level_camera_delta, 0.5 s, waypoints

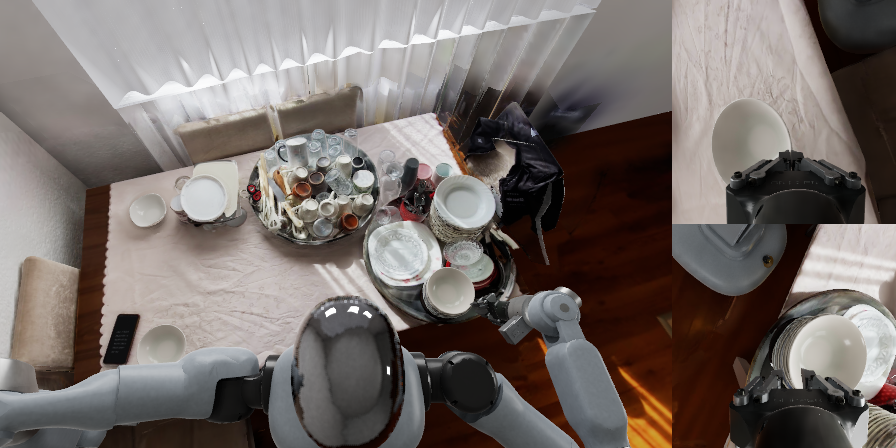R 389 1064 265, -24 93 29, -58 -37 72, 23. L -561 1153 96, 3 89 46, -7 46 -88, 2. Camera 1266, -2 89 46, 100 2 0

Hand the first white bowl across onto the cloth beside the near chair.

R500500500500500500501 L474554476500490500498
